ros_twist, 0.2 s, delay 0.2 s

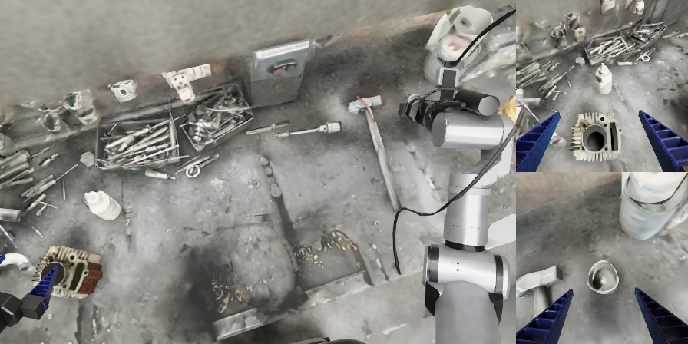R 582 -502 91, 66 -22 -71, -31 -95 1, 84. L 341 414 220, 76 -31 -57, -38 -93 1, 103. Camera 197 5 885, 34 -7 -94, -19 -98 0

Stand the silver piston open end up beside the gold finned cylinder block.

right_twist: {linear: {x: 0.039, y: -0.012, z: -0.049}, angular: {x: 0.00, y: 0.00, z: 0.00}}
right_gripper: {position: 0.081}
left_twist: {linear: {x: 0.000, y: 0.000, z: 0.000}, angular: {x: 0.00, y: 0.00, z: 0.00}}
left_gripper: {position: 0.103}
